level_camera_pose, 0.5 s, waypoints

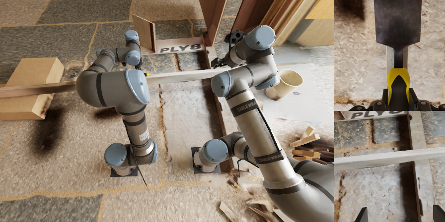R 286 569 583, -2 87 49, 100 0 4, 88. L -195 835 775, 0 100 0, -12 0 99, 31. Camera 1060, 0 87 49, 100 0 0
R572642396498587549600500504088 L451709444500600500488500599031

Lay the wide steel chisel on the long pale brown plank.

L451709444500600500488500599070
